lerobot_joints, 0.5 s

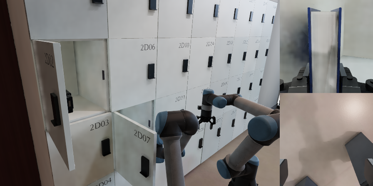R joints -205 -116 116 -88 -89 17, 328 -248 207, -3 4 -100, -67 -74 -1, 85. L joints -211 -60 119 -211 -63 -104, 690 128 93, 91 0 -42, 42 0 91, 25. Camera -333 959 888, 73 -62 -30, -65 -76 0
{"right_j1.pos": -204.9, "right_j2.pos": -115.6, "right_j3.pos": 116.4, "right_j4.pos": -88.1, "right_j5.pos": -88.8, "right_j6.pos": 17.0, "right_grip.pos": 100, "left_j1.pos": -210.6, "left_j2.pos": -59.7, "left_j3.pos": 119.0, "left_j4.pos": -210.7, "left_j5.pos": -62.5, "left_j6.pos": -104.0, "left_grip.pos": 29}

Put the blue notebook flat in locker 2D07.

{"right_j1.pos": -204.9, "right_j2.pos": -115.6, "right_j3.pos": 116.4, "right_j4.pos": -88.1, "right_j5.pos": -88.8, "right_j6.pos": 17.0, "right_grip.pos": 100, "left_j1.pos": -210.5, "left_j2.pos": -59.4, "left_j3.pos": 118.7, "left_j4.pos": -210.8, "left_j5.pos": -62.5, "left_j6.pos": -104.0, "left_grip.pos": 6}
